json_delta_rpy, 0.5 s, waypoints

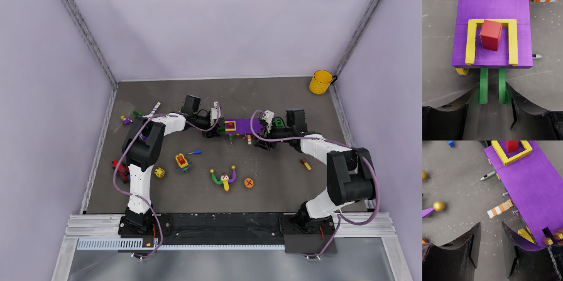R 323 -141 84, 31 82 -48, 91 -41 -10, 28. L 403 9 32, 5 -87 -48, -100 -5 -1, 31. Camera -162 12 954, 49 4 -87, 0 -100 -4

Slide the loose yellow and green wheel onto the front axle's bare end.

{"right": {"position": {"x": -117.6, "y": -150.8, "z": 8.6}, "rotation": {"roll": -37.5, "pitch": 7.1, "yaw": -18.2}}, "left": {"position": {"x": -0.1, "y": 0.1, "z": -0.1}, "rotation": {"roll": 0.0, "pitch": 0.0, "yaw": 0.1}, "grip": 0.00}}
